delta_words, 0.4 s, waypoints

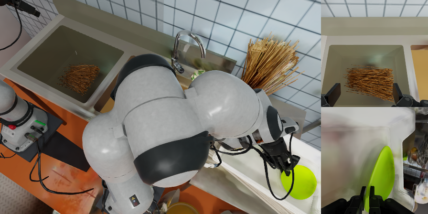R 461 762 112, 51 62 -59, 53 -77 -36, 11. L -533 557 715, 24 88 41, 88 -2 -48, 90. Camera 1208, 0 90 45, 100 0 0

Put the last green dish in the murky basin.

R left 1 up 5 tipleft 1 close 11
